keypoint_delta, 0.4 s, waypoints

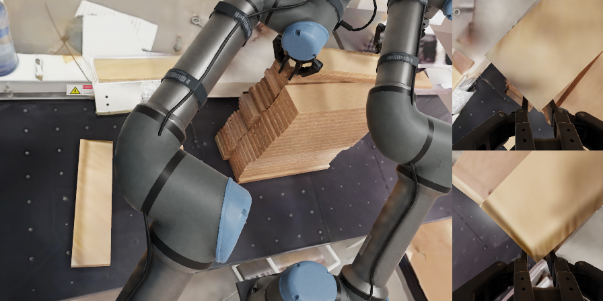R 702 619 902, -6 99 -9, -85 0 52, 27. L 376 621 740, 14 97 21, 85 -1 -52, 27. Camera 1007, 26 78 57, 95 -32 0

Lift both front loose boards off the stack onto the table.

R494490491497500503504500498 L503488485499499503508500499
